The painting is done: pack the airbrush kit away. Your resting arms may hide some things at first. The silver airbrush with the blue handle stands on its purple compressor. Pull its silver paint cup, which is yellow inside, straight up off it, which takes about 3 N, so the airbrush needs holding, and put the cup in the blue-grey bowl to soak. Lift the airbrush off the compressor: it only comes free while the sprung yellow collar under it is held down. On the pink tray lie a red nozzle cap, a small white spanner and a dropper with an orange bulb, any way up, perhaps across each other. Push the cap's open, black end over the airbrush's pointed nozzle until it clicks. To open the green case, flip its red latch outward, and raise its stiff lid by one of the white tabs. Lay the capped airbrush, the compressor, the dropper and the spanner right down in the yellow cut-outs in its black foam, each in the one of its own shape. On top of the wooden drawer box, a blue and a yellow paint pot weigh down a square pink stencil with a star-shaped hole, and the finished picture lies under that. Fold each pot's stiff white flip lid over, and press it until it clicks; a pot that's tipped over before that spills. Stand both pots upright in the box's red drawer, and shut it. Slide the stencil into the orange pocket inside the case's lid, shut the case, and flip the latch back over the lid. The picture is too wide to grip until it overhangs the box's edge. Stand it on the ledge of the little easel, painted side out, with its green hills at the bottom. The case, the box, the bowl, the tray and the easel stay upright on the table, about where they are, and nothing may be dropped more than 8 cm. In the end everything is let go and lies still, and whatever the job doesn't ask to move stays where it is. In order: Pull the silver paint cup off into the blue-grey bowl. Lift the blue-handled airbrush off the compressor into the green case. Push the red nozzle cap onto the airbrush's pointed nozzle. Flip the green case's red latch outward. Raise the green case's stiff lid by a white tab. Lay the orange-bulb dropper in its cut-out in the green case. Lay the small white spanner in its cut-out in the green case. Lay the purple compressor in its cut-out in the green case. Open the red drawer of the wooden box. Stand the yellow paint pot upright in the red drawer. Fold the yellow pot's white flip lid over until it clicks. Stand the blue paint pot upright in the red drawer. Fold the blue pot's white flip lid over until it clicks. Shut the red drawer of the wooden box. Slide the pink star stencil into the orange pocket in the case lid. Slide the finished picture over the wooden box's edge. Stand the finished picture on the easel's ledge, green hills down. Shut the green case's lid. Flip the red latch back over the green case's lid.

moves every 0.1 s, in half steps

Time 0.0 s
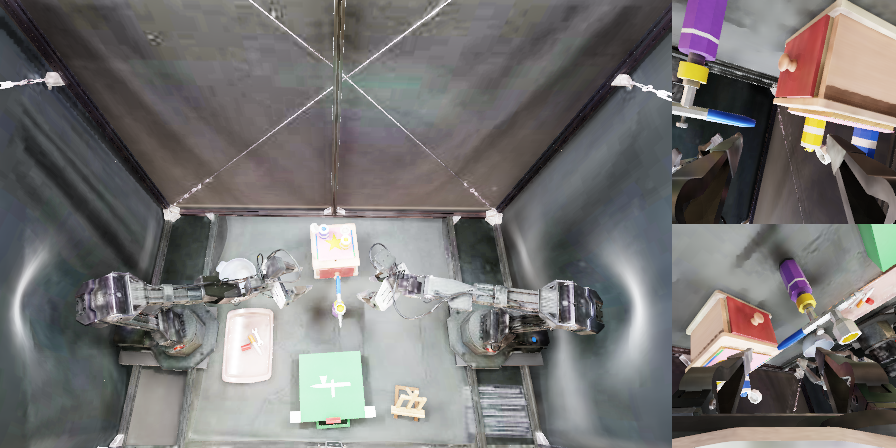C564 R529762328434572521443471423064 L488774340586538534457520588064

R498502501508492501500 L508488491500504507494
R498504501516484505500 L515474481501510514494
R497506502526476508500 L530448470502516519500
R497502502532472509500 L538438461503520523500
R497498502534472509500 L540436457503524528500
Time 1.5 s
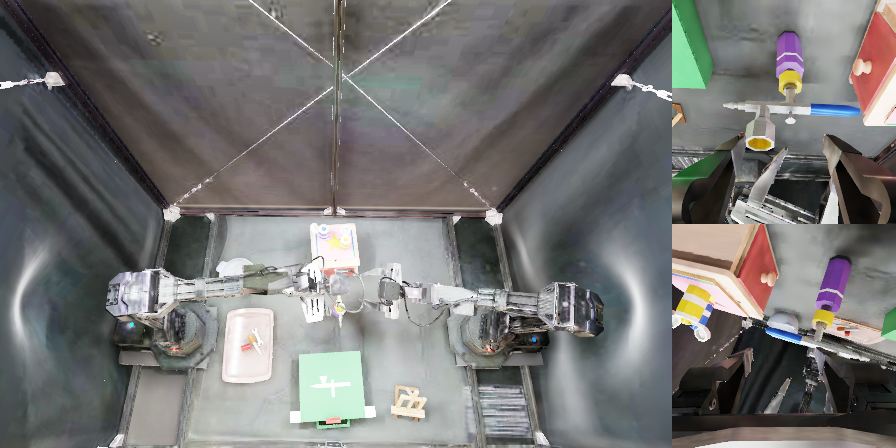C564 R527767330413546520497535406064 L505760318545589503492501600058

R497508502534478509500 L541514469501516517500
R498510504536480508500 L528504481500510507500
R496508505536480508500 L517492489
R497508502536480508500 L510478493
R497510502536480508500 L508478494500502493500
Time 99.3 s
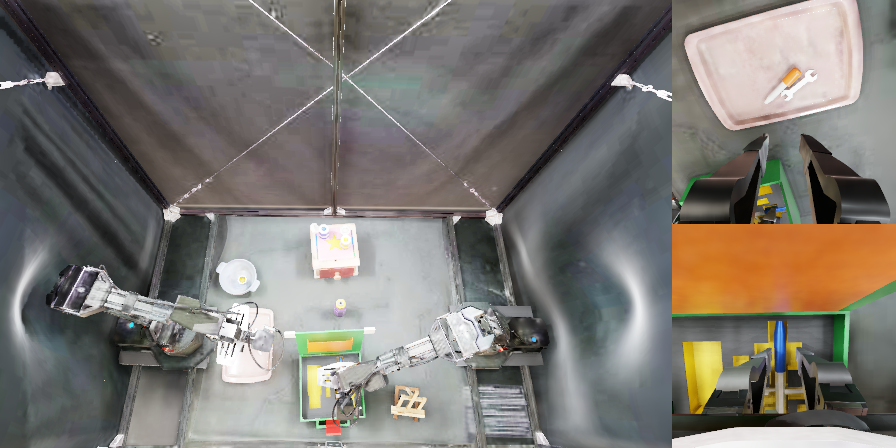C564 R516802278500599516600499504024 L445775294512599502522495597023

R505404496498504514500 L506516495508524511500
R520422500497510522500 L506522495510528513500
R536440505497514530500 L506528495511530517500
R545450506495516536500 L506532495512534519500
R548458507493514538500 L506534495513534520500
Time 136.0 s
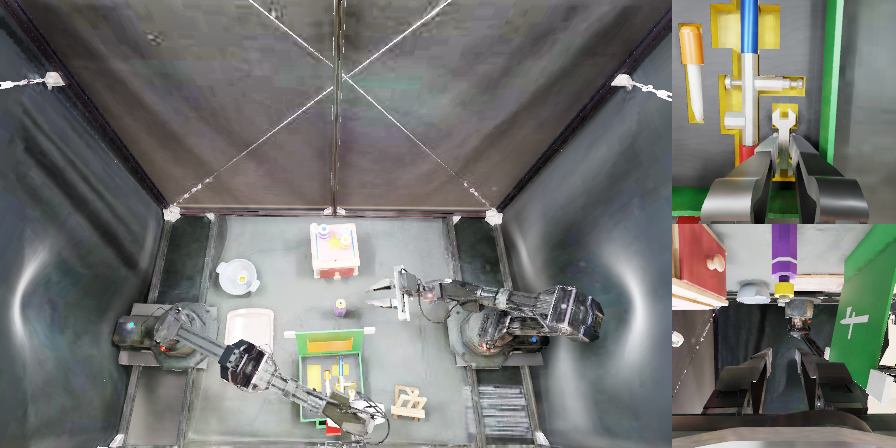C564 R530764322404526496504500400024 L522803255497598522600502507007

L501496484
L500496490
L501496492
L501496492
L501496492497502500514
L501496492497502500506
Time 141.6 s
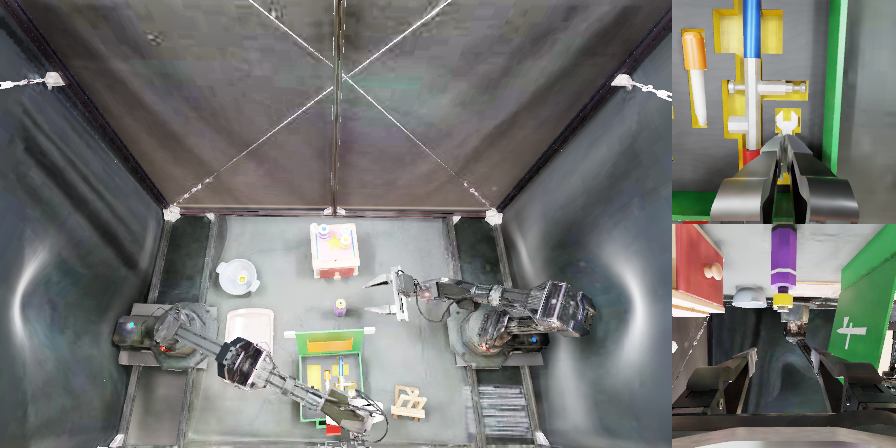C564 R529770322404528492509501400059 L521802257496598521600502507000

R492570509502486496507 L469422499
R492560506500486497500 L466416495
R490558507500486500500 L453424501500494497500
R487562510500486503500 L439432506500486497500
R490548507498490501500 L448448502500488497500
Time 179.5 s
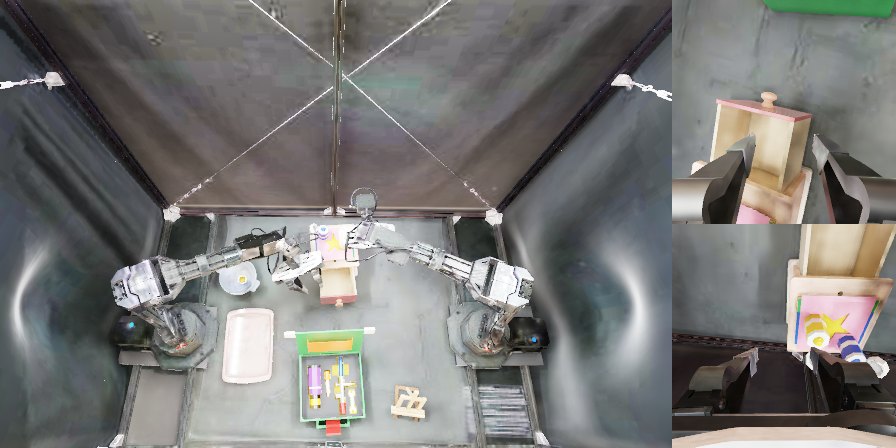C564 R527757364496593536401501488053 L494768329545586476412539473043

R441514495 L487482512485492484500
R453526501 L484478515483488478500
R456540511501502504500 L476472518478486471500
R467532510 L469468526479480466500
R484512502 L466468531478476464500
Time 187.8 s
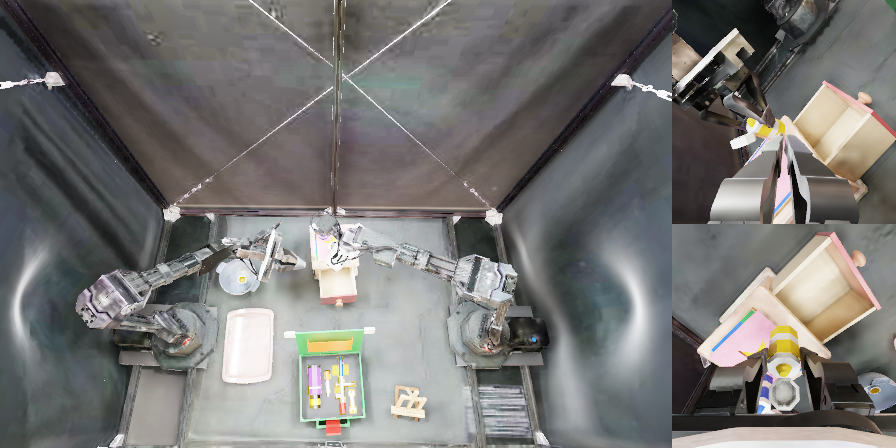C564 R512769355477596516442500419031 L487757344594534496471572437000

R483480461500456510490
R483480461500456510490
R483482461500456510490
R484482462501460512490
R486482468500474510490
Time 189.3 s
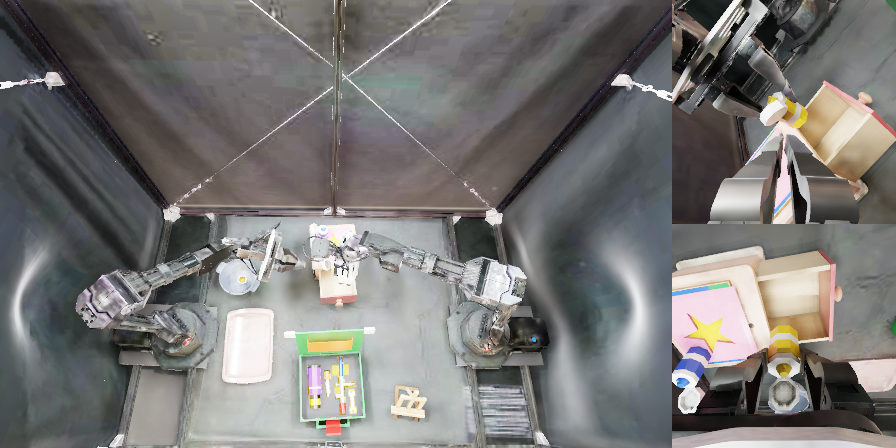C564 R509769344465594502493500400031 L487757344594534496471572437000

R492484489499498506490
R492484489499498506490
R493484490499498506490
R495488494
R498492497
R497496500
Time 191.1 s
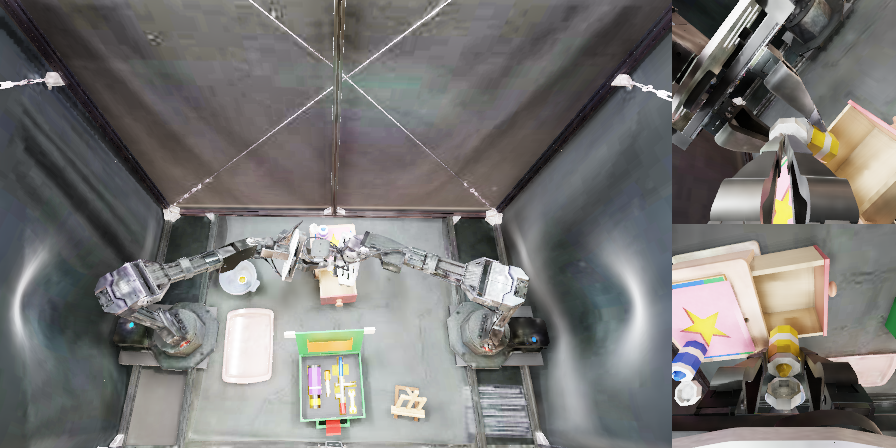C564 R508767343463593501494499400031 L505755344594534497472572437000

L536506495
L534512495
L523518497
L516528495
L508536494
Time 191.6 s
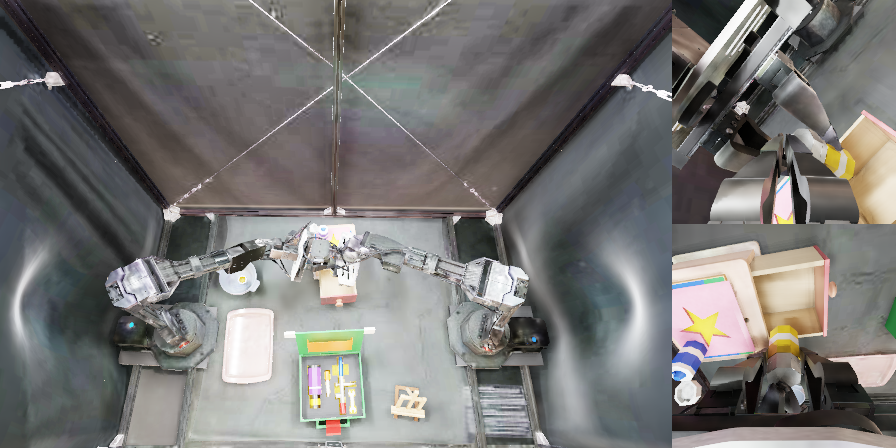C564 R508767343463593501495499400031 L511756344595531498474573436000

L502542493
L500546493499500506500
L498544491499500508500
R496496498 L494550489497502510500
R495496494 L495556486497502510500
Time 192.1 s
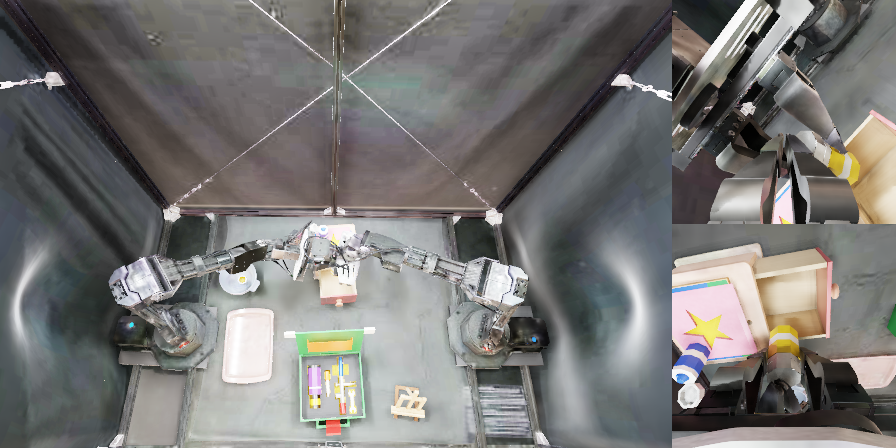C564 R509767344464593501494499400031 L512756345596529499477574437000

R495496494 L494562485496502511500
R494494492 L491562484497502512500
R494494492 L492562483495504514500
R494492492 L492560483495504514500
R494490492 L492560483495504514500
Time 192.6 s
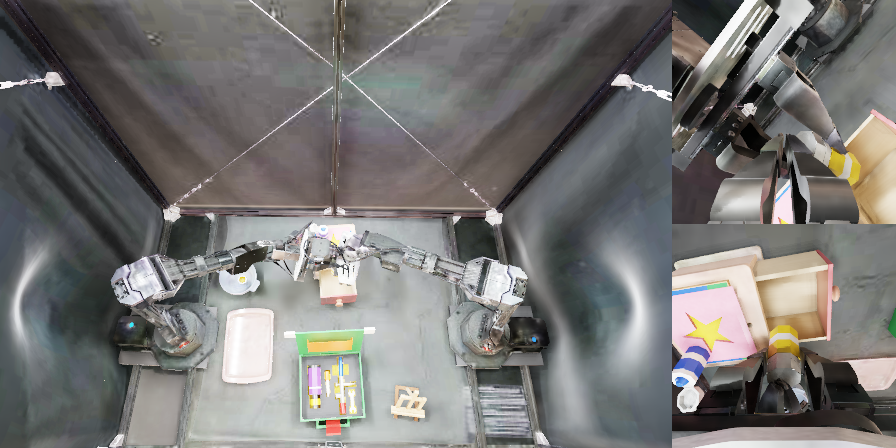C564 R509768344465594501494499400031 L512757345596528499478575437000

R492490493 L491558484497502512500
R492490493 L491556484497502512500
R491490492 L491558484496504515500
R492490493 L491556484496504515500
R492490493 L489558483496504515500
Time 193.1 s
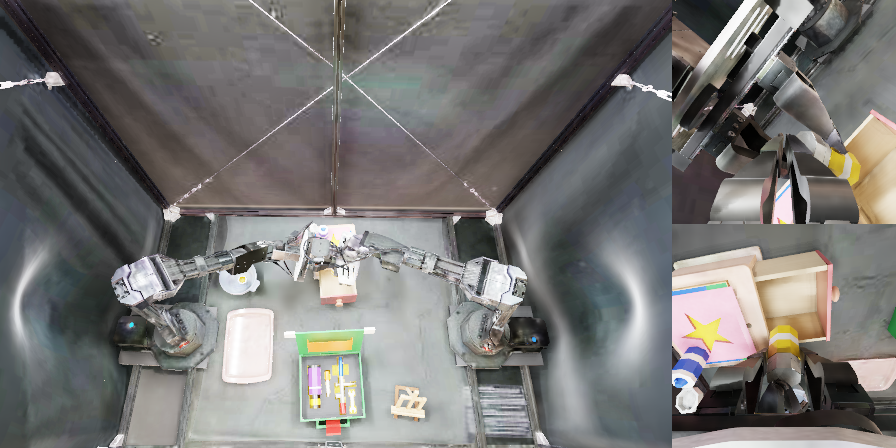C564 R509768344465594501494499400031 L512757345596528499478575437000

R492488493 L491556484498504514500
R492488493 L491556484498502514500
R494490492500510503490 L491534484497502512500
R495490494497520500490 L488510484495502514500
R498492497496534495490 L479494486497504512500
R501494504497540492490 L471480492500502510500
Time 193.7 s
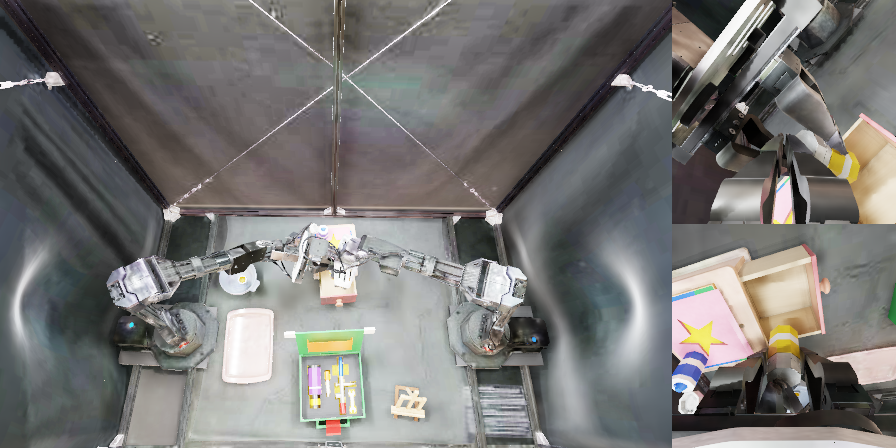C564 R507767341465594503481496402031 L511756343595532497474572435000

R507500512498542491490 L446484498502502506500
R512510519497540490490 L425488507
R514516515499530488490 L428496507
R514522512498530487490 L425494507
R513524508498532487490 L418492502
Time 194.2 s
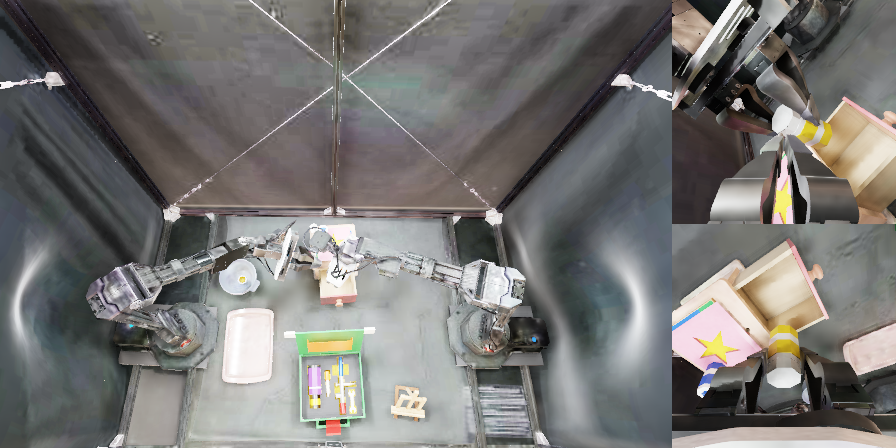C564 R507765342469594510455494411031 L497753344594534496471572437000

R514524509499530488490 L418492502499500498500
R514524509500528487490 L417494503
R513524510500528487490 L413496501497502500500
R513526510500530487490 L408496502
R513522510500522490490 L436500501497502500500
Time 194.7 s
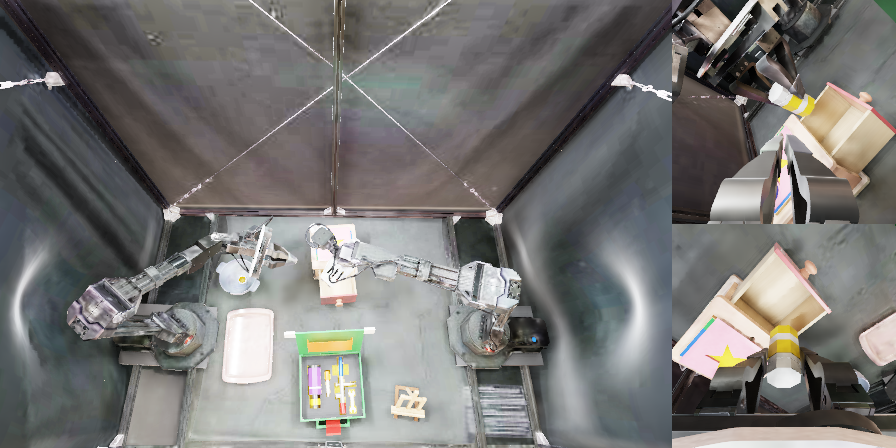C564 R508765342473595514437494422031 L480751345594533495472573438000

R513522510503522490490 L436500501
R513522510503528490490 L428500497
R513522510502530489490 L420498503
R514522509502534489490 L424500502497494502500
R515524514504536489490 L434502500497494502500
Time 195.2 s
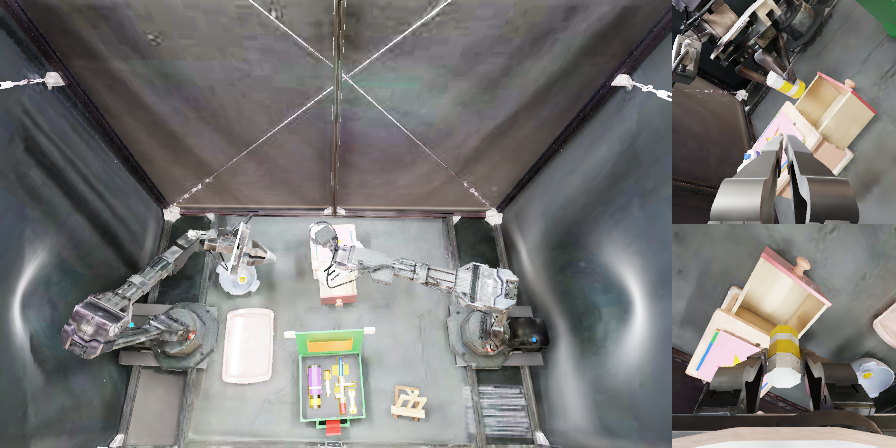C564 R508766342478596519422495437031 L465749345594533496472574439000

R515522514506530491490 L449502499497494502500
R514524512506534491490 L470504497496496501500
R514522512507540492490 L488506497
R517522512507544492490 L495510496493500500500
R517522512510546493490 L496508498494498502500
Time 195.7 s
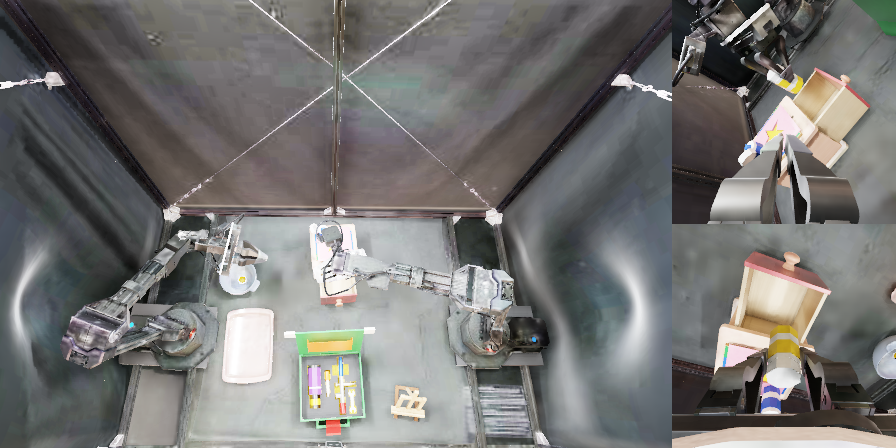C564 R508767342484595527408495462031 L461748345594533496472574439000

R516526515510546493490 L494508499494498502500
R516528515511546494490 L496508501
R515532514510532493490 L496506501
R515534514508518491490 L497506500
R516536515506512491490 L500504500
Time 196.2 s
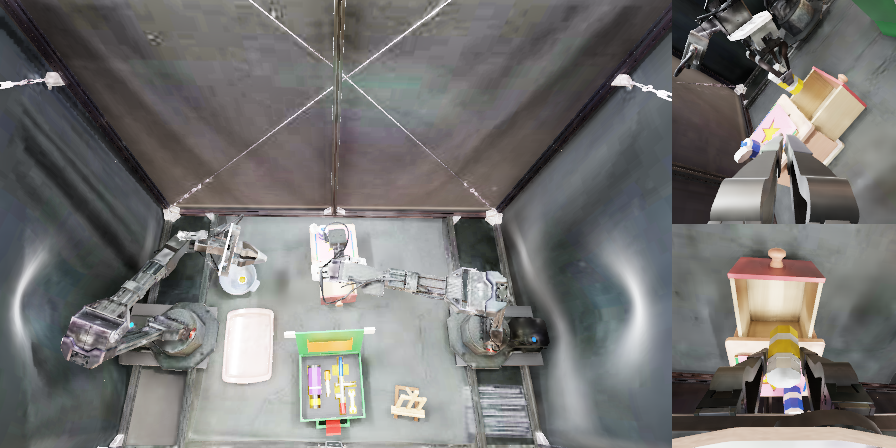C564 R508769343489594534401494485031 L460749345594534497472572437000

R516540515506510491490
R520544513504508489490
R521544511504508489490
R521542511504508489490
R521538511503506488490
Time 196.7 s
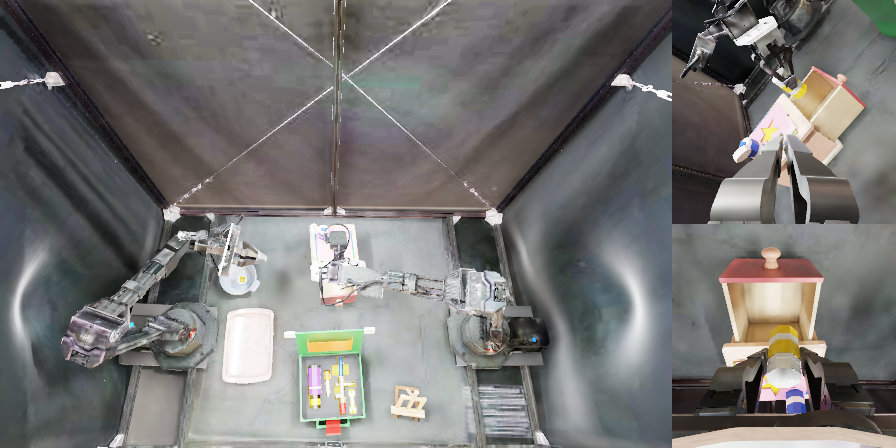C564 R508772343489593535401493489031 L460750345594534497472572436000

R522532513503504488490
R522530513503504488490
R521528511503504488490
R522528513503504488490
R522528513503504488490
R518520511503504490490
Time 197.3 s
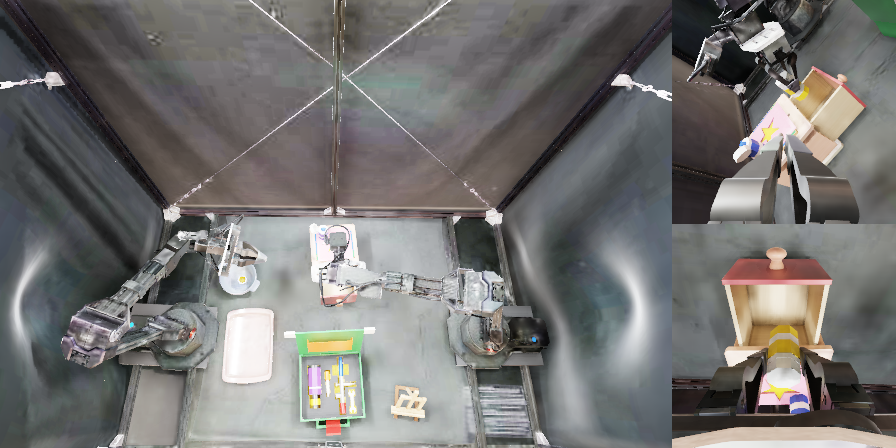C564 R509775344493593536401496489031 L460750345594534497472572436000

R512512509502502493490
R506506505
R504502502
hold
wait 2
R500524500501502502490
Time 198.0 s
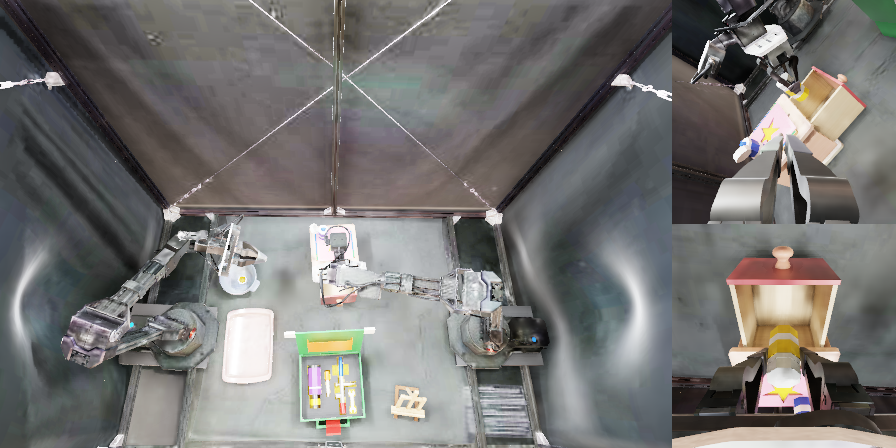C564 R510776344495593536401499490031 L460750345594534497472572436000

R500550500503502500490
R497568500
R497572500
R497548500
R499542506
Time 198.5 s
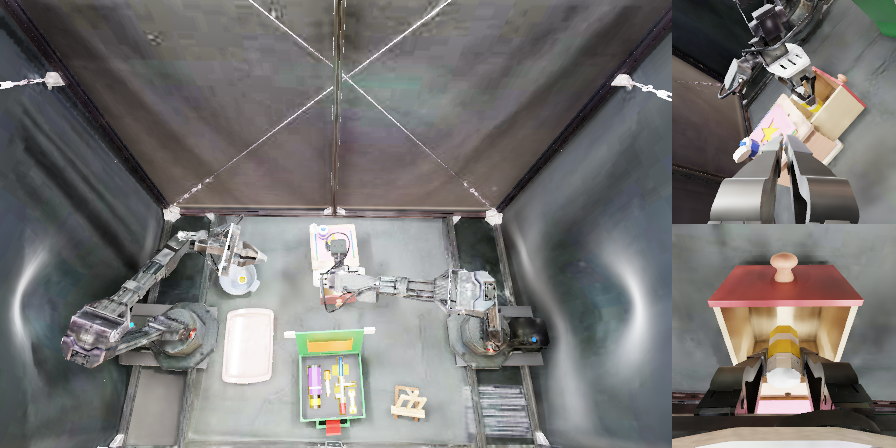C564 R510789345496593538400499491031 L460750345594534497472572436000

R497540512
R497532510
R498528514
R499526516
R500524513
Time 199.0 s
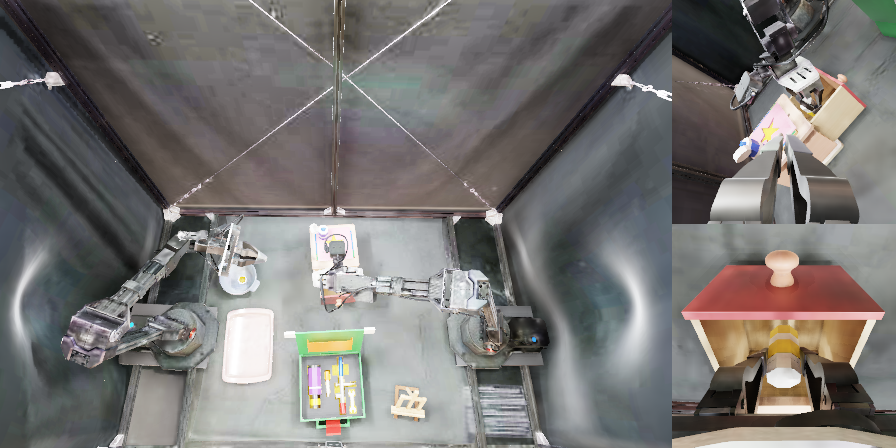C564 R510795347495593538400499490031 L460750345594534497472572436000

R498520511
R499514508
R499512506
R501514504
R501516504
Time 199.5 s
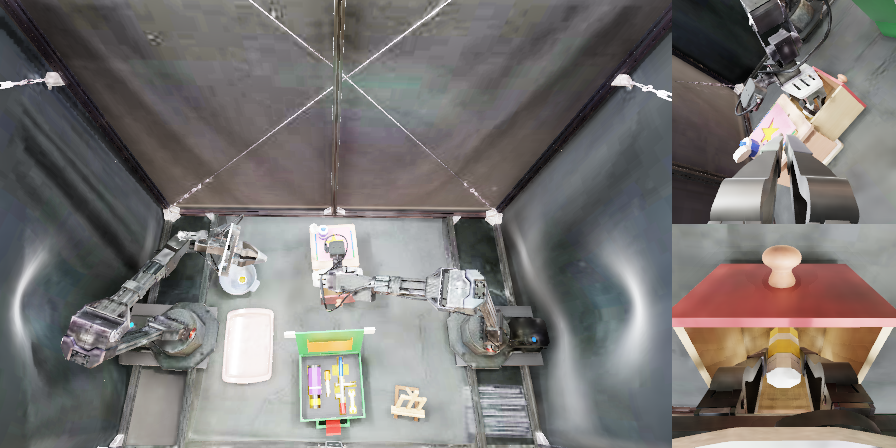C564 R510799348495593538400499490031 L460750345594534497472572436000

R501516504
R500510503
R500504503
R501504502
R501504502
R501504502
R501504502
R501504502
R501504502
R503504500
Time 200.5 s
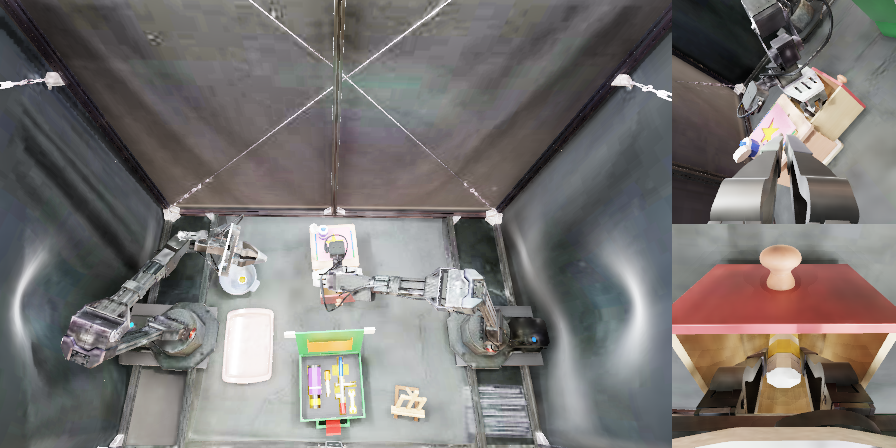C564 R509800349495592538400499491031 L460750345594534497472572436000

R502506499
hold
R503504498500500500514
R502502499500500500514
R502504499500500500512
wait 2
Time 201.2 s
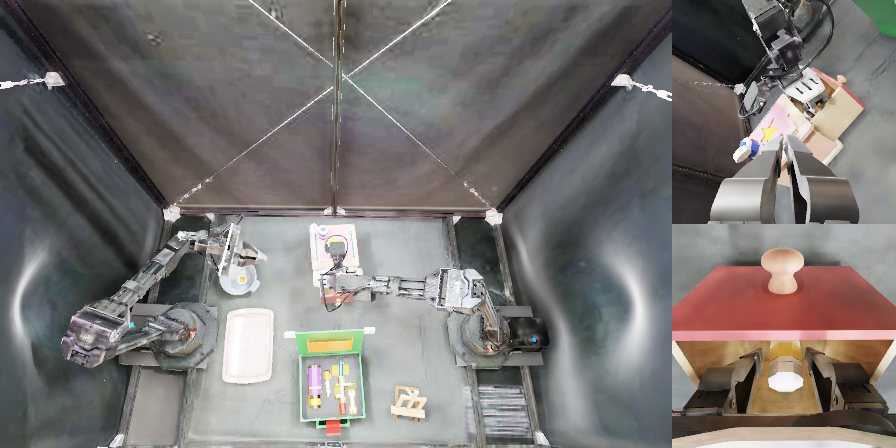C564 R510801349495592538400499491043 L460750345594534497472572436000

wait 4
R500484497
R499470496
R498454487
R495438481
R492430476
R488428474
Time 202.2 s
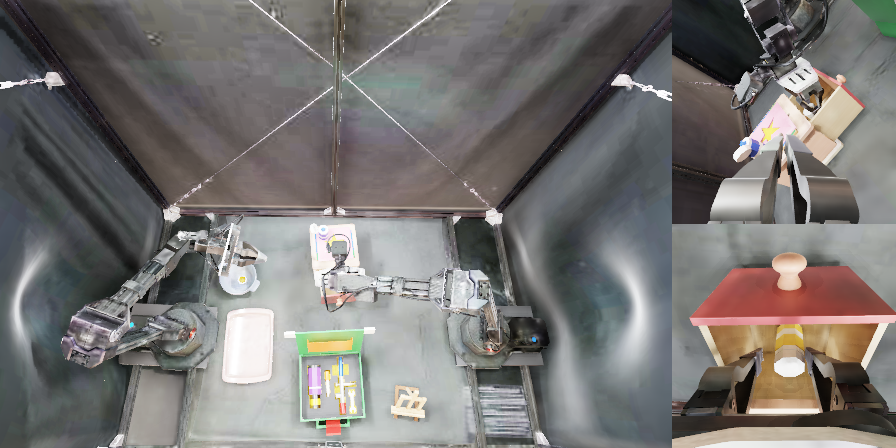C564 R512795347498593538400501492043 L460750345594534497472572436000

R487410480499496506500
R488392487499496506500
R486398505496482501500
R485414519490468497500
R484438532488462497500
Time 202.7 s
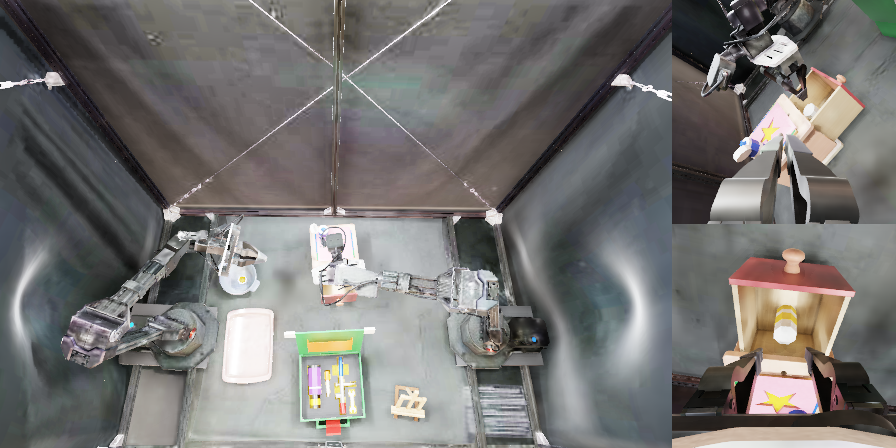C564 R511780346496594534403504478043 L460750345594534497472572436000

R487448540486462498500
R486456538487462500500
R484462535487460500500
R484466535488458501500
R485472534488458501500
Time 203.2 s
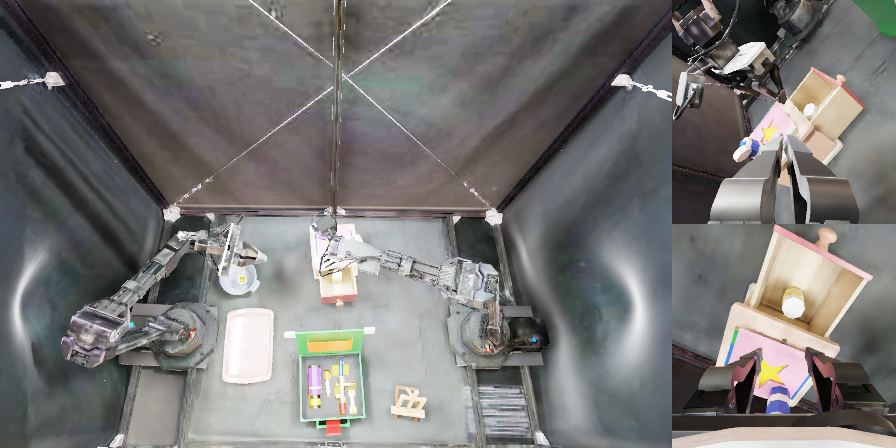C564 R510773354491597522415504448043 L460750345594534497472572436000

R484472535491458504500
R484472535491458504500
R484474532492456506500
R485474534493456508500
R484474532494456509500
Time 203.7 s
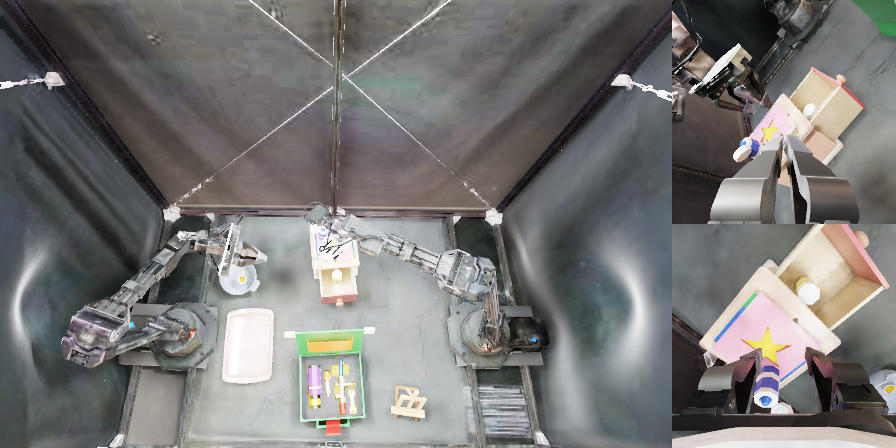C564 R509769362484598512438500422043 L460750345594534497472572436000

R484472532496456511500
R484472532497458512500
R484470532498458514500
R483470531498456514500
R485470529501456514500
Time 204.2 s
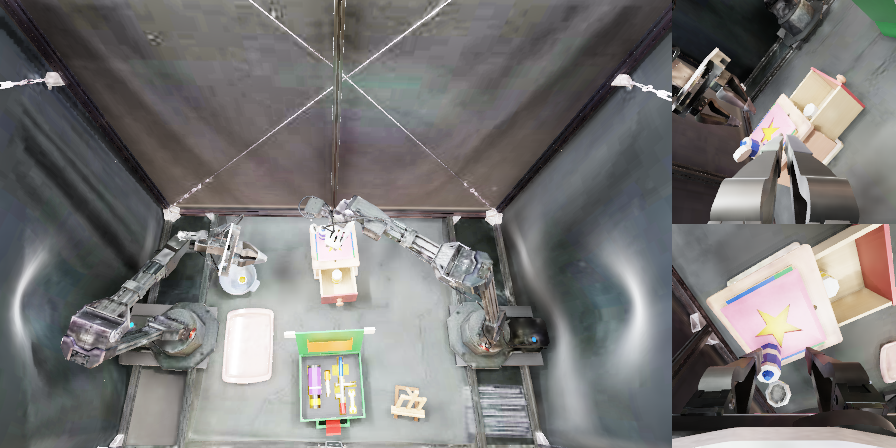C564 R507765369476597504468496405043 L460750345594534497472572436000

R485470529502458516500
R485470529502458516500
R483474528503458518500
R484476525503460518500
R485480516502472513500
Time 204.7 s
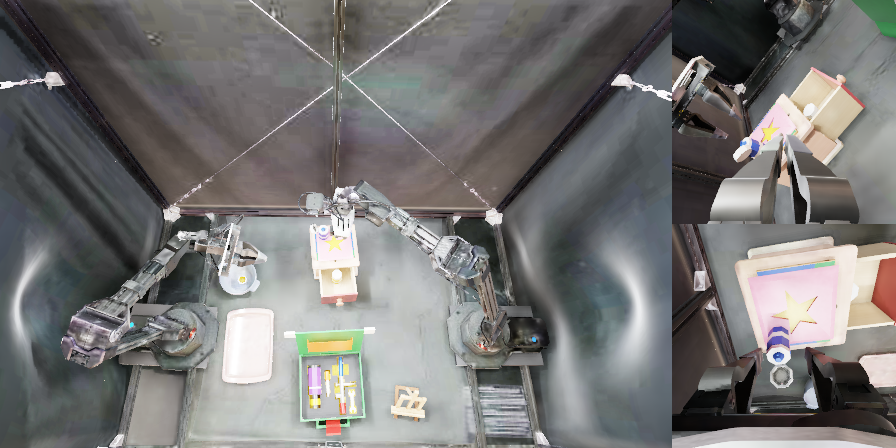C564 R506762375468595498499497400043 L460750345594534497472572436000

R484486509501484512500
R482494503502488509500
R481500502502488509500
R482500503502490509500
R482502506502490509500
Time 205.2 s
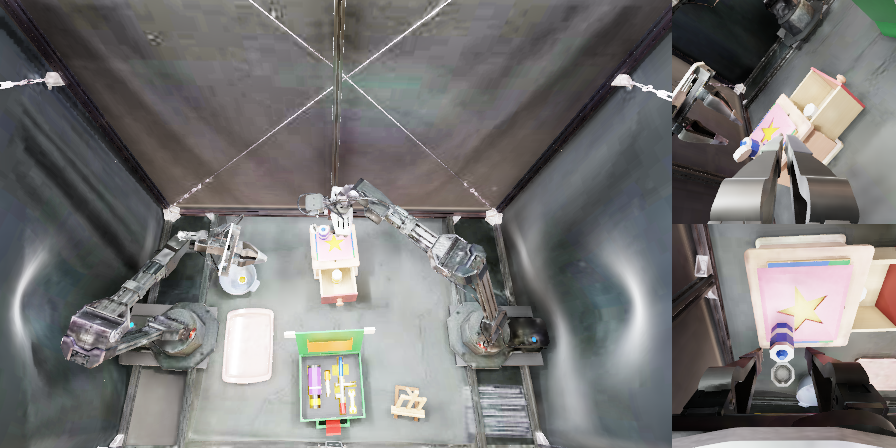C564 R504764376466594496508499400043 L460750345594534497472572436000

R486500505500494507500
R490498503499496506500
R490490500500498507500
R490490500499498506500
R492490499
